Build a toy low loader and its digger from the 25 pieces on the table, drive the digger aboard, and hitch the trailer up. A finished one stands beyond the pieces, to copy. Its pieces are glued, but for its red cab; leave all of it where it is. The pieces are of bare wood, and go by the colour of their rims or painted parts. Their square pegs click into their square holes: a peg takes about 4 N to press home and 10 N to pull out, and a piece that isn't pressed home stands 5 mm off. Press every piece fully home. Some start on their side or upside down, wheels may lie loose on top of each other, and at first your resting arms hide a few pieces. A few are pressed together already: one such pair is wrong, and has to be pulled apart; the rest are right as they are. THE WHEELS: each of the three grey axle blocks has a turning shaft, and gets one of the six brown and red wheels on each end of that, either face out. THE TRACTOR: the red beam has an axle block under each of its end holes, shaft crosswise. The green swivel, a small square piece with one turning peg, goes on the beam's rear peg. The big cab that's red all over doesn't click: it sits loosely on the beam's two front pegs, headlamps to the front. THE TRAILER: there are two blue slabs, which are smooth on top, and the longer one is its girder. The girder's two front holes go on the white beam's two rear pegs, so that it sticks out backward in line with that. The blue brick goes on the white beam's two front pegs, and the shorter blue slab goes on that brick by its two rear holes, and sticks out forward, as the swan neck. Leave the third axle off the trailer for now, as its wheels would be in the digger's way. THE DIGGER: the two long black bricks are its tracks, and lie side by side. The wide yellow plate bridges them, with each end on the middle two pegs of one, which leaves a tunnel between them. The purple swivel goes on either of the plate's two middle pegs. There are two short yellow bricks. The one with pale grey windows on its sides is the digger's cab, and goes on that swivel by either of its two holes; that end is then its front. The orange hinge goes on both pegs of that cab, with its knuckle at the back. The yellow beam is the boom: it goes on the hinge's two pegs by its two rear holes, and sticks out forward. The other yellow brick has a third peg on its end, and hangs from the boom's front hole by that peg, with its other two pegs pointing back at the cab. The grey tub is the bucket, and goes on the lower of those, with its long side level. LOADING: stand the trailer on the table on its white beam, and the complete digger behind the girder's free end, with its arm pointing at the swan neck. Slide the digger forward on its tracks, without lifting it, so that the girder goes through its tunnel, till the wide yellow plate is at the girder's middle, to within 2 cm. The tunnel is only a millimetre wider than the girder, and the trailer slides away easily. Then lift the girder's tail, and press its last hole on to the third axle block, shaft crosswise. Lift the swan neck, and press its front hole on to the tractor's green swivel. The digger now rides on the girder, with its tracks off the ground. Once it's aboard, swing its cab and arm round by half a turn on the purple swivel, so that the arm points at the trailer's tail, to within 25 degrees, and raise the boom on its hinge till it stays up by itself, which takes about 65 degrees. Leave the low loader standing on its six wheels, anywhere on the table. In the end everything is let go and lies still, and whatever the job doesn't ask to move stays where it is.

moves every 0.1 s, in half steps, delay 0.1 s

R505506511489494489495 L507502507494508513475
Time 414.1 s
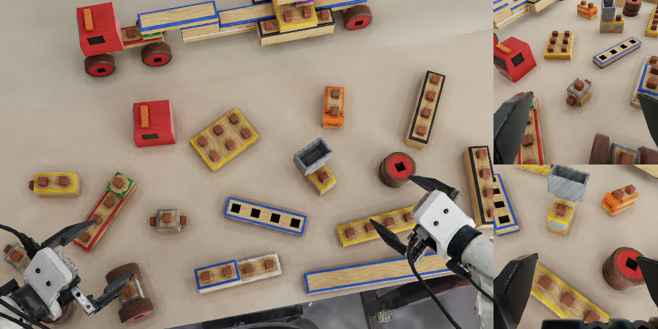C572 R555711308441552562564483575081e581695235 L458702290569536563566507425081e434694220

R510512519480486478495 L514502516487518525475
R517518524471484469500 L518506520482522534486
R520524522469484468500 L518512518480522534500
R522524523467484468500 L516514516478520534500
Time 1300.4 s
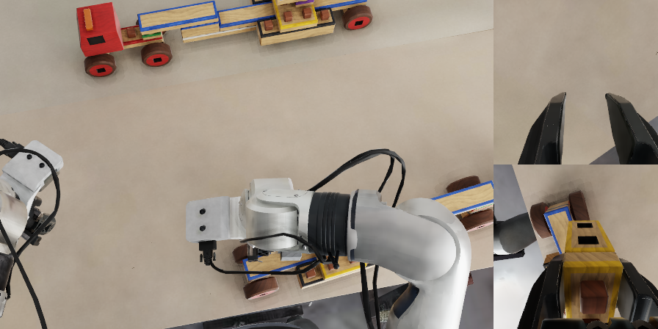C572 R506699292501600500498500600031e542638278 L431706300510599513582499443030e432653254

R498500498
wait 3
R498496500502500504490
R500490500501500508490
R498486498499500512490
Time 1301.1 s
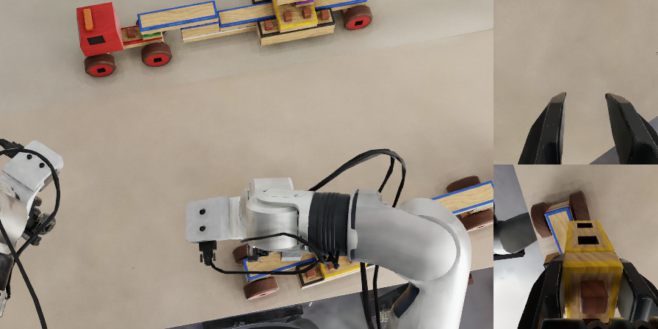C572 R506699292500600500498500600031e543637278 L431706300510599513582499443030e432653254

R498484498499500512490
R496484498501498512490
R498484498501498512490
R498480498500498516490
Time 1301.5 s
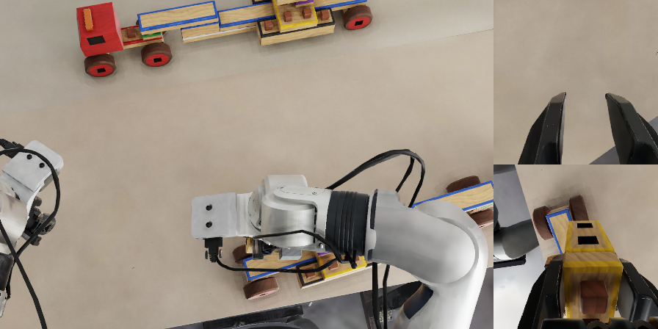C572 R506696292493600499498500600031e547637277 L431706300510599513582499443030e432653254

R498476498500498518490
R498474498500498522490
R498472498500496522490
R498468498501496526490
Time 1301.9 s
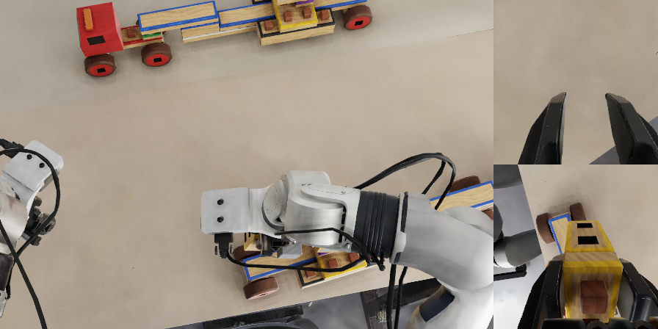C572 R506692293481598499499501600031e554637275 L431706300510599513582499443030e432653254

R500466496501496528490
R502462496500498532490
R504460496500496534490
R506460497500496534490
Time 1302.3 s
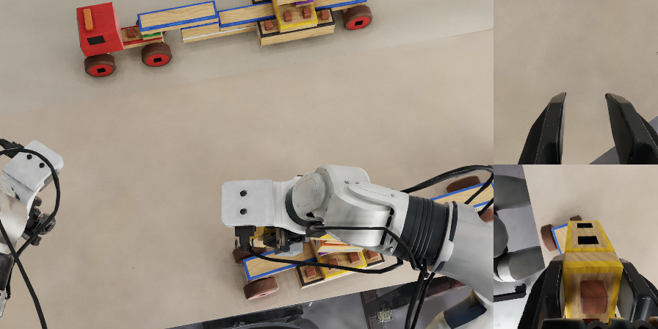C572 R508686293462593499500501600031e563639271 L431706300510599513582499443030e432653254

R507460495500496534490
R509460495500496536490
R513462495500496536490
R515462496502494536490
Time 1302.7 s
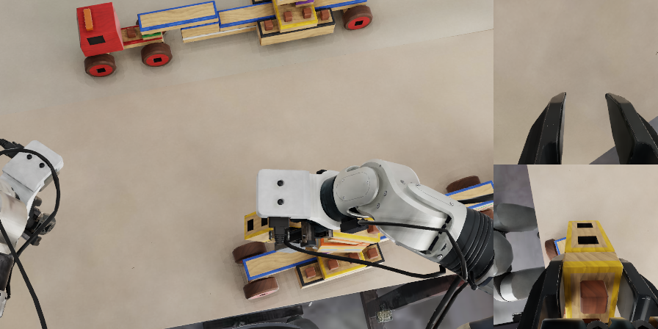C572 R511679293443582499501502600031e572642265 L431706300510599513582499443030e432653254

R515464494502494534490
R517464494502494534490
R517464496502496534490
R521466496500496536490
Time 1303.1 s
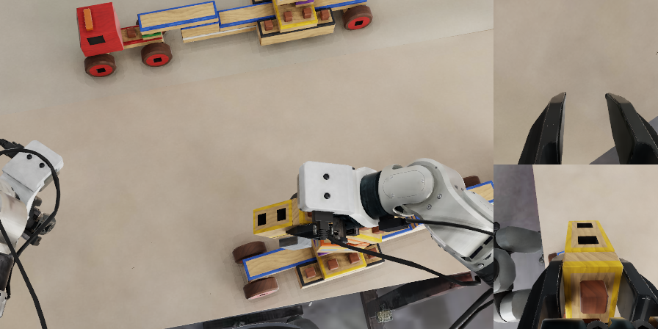C572 R515673293427568499500501600031e579647258 L431706300510599513582499443030e432653254

R522468499500496536490
R524468499500498536490
R523470497500498534490
R520474498500498532490
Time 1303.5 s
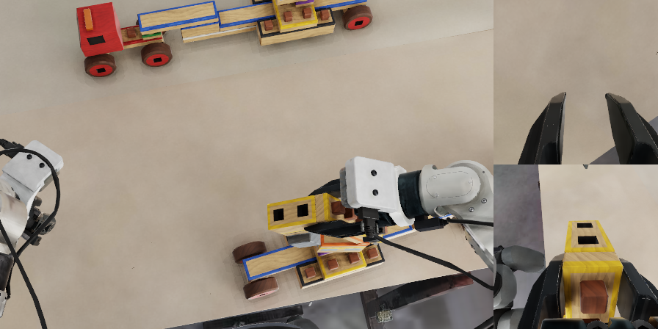C572 R521669293415552499499501600031e582650253 L431706300510599513582499443030e432653254

R518478498501498530490
R518480498499498526490
R518482500499500524490
R510486499498500518490
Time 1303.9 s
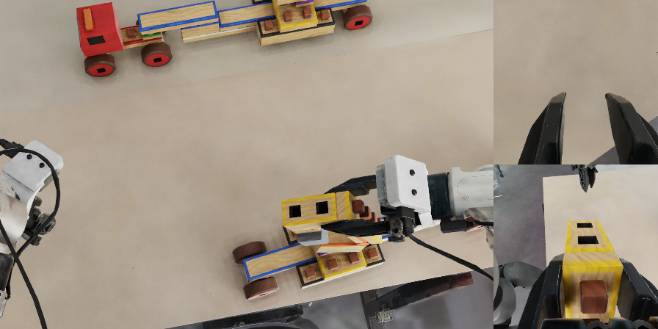C572 R525666293408539498498501600031e584651250 L431706300510599513582499443030e432653254

R508488499500500514490
R508488499498498514490
R510488499498500516490
R510488501498500516490
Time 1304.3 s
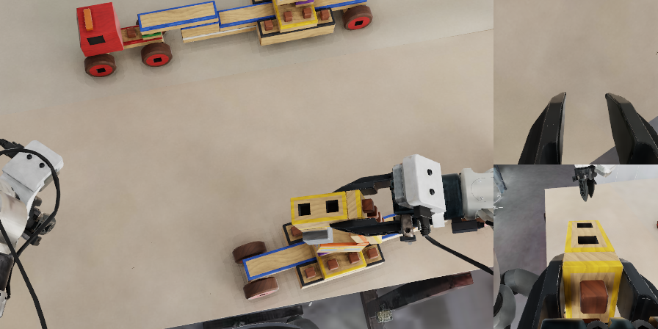C572 R527665293406533498498501600031e584652249 L431706300510599513582499443030e432653254

R510488499500500516490
R510488501500500516490
R506490499501500512490
R500492500499500508490
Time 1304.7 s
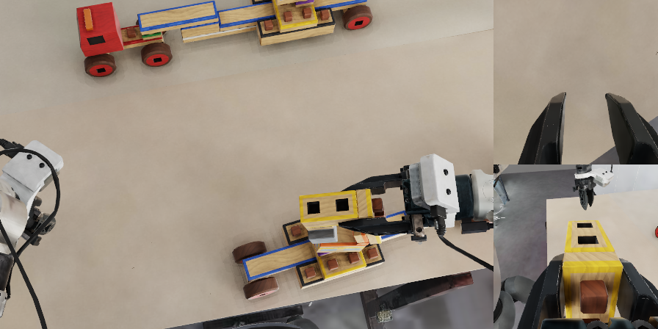C572 R529664293404526498498501600031e584652248 L431706300510599513582499443030e432653254

R498494500
R498494500
R498494500
R498494500
R498494500
R498494500
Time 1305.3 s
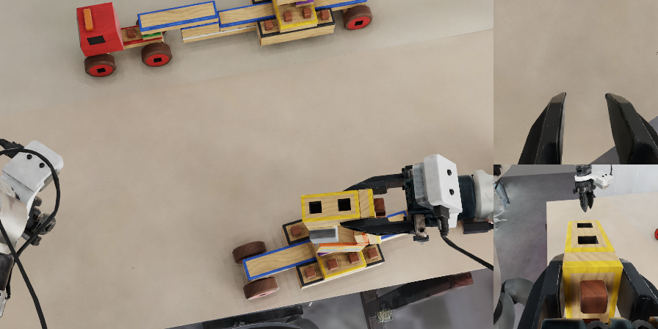C572 R529664293403525498498501600031e584652248 L431706300510599513582499443030e432653254

R498496500
R498496500
R498496500
R498496500
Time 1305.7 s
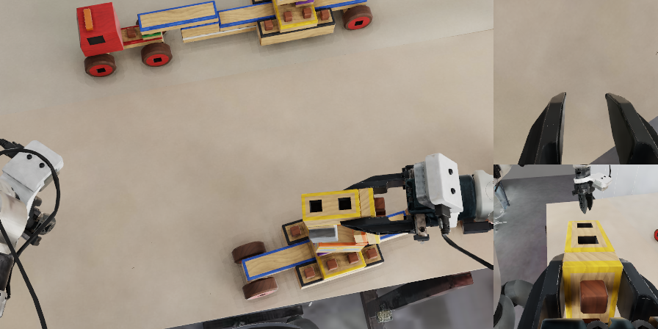C572 R529664293403524498499502600031e584652248 L431706300510599513582499443030e432653254

R498496500
R500498500500500500529
R502498500500500500529
R502500500500500500524
R502502500500500500506
R508500499
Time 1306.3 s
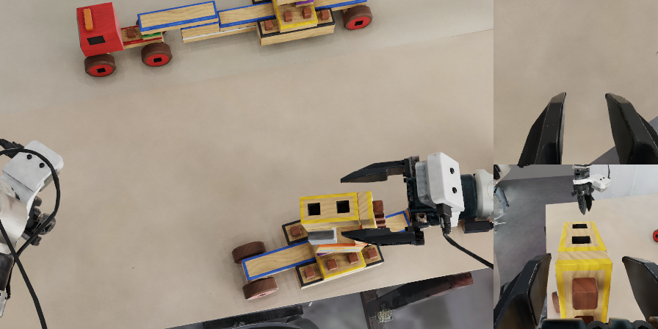C572 R529663294403524499499501600059e584652248 L431706300510599513582499443030e432653254

R514498500
R524494501
R532490502
R540486501
